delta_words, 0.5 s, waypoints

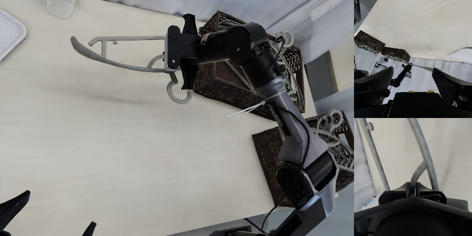R 232 506 336, -25 92 29, 14 33 -93, 11. L 23 433 -22, 49 56 67, -87 26 42, 99. Camera 684, 43 85 31, 89 -45 0

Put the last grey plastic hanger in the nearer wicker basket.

R right 133 up 36 away 37 tipnear 3 cw 41 tipleft 8 close 11 L right 2 down 5 near 4 tipnear 1 cw 1 open 1
